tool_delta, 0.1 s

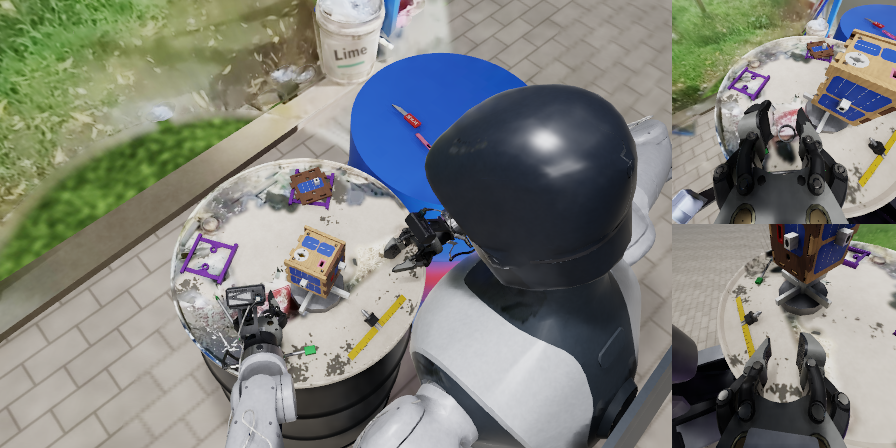R 128 1124 581, -84 35 -42, -44 3 90, 36. L -148 1050 461, -14 37 92, 99 -1 16, 32. Camera 1192, 0 86 52, 100 0 0

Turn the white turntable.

R507568517517500490499 L500500500500500500501
